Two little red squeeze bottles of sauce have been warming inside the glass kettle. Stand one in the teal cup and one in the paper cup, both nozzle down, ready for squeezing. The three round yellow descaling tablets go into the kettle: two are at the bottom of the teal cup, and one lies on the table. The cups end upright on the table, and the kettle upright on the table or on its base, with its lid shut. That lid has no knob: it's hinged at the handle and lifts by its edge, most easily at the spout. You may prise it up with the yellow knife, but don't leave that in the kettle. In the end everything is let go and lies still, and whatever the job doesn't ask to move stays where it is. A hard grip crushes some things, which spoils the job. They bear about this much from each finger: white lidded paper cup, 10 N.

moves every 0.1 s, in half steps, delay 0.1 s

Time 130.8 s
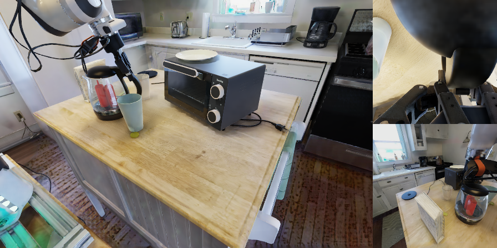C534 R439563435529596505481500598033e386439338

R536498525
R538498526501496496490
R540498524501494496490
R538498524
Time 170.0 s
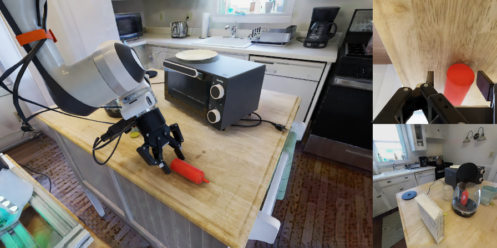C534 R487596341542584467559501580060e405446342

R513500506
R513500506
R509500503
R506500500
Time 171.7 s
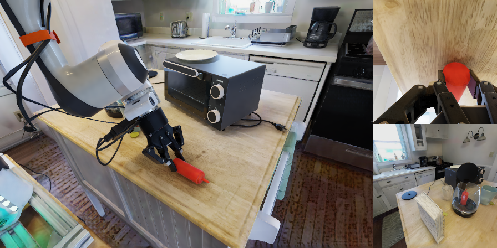C534 R489596342543585469559500581034e406446343

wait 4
R498468499
R498438499
R499402510497496503490
R495374520494492506490
R490356537489484513490
R481348550485480518490
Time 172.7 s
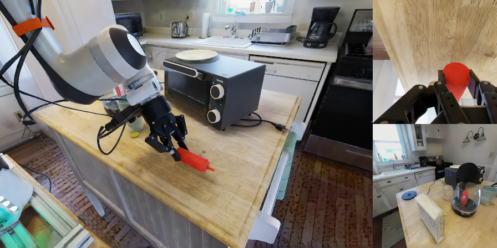C534 R492585344544584468557502582034e400442335

R477346560481474523490
R478346564481472525490
R484348564481472525490
R489350564479472525490
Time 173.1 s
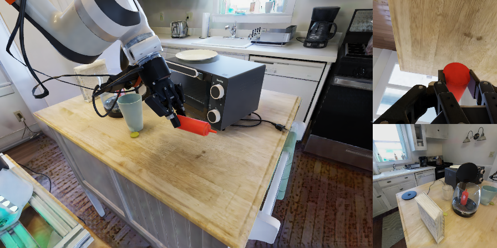C534 R492564354541584465546514588034e391438321

R491352564478472526490
R493352565476470526490
R494354568476470526490
R493356570476470528490
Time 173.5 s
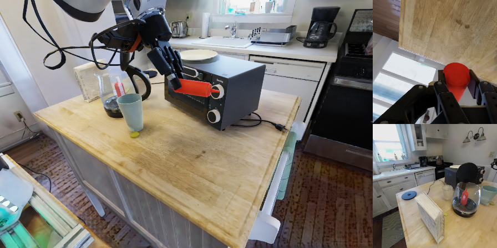C534 R493542364539584462531527591034e387437316

R489362576475470530490
R486368584473466531490
R482392591469464534490
R477414598467464535490
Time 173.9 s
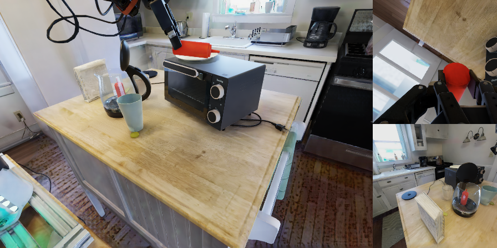C534 R493522375537583459513539591034e387437320

R472440600467464535490
R470456602465464535490
R474474576474474527490
R472482575474474527490
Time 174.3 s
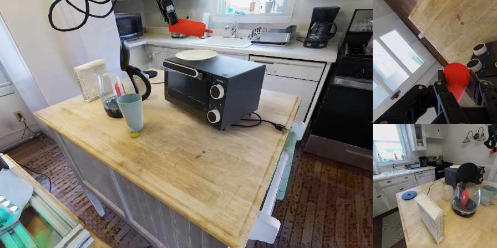C534 R490512388535581453491553585034e388438331

R467486578473470531490
R469488561478476526490
R463490572478474528490
R458494579474472531490
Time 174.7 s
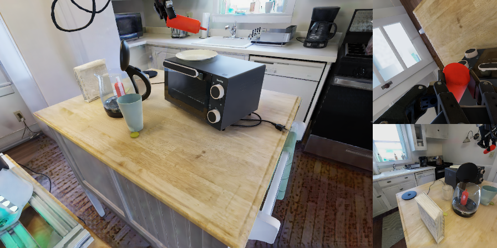C534 R487510398535578448476561576034e389440341

R464496564480478527490
R461498571478476528490
R458500579474472531490
R464500564480478527490
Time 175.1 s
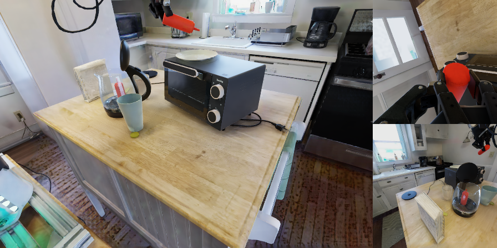C534 R484509407535576445461565565034e390443349

R460502573478474528490
R458502579474472531490
R462502563480478529490
R460502573479476531490
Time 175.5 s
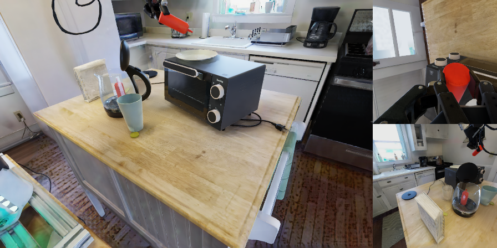C534 R480509417536572441447568551034e390448358

R458502579476472532490
R464502564480478529490
R458504572479476531490
R456506580476472532490
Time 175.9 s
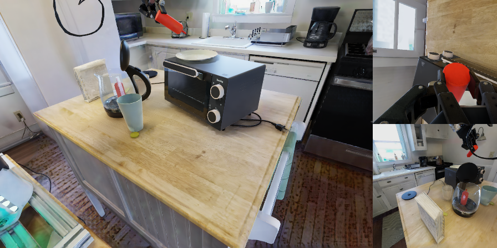C534 R476508426538569438436567537034e390453367

R463506566480478529490
R459510571479476531490
R457512576474472533490
R451518583471466536490
